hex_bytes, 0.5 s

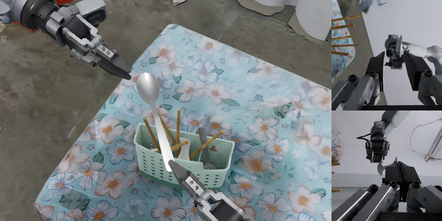R 11 530 263, -69 -27 67, 7 -95 -31, 3. L -66 523 430, 80 19 -57, 6 -97 -24, 28. Camera 868, 0 83 56, 100 0 0

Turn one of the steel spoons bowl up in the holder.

800800800800800800FFF80783993183F8318C2BA7
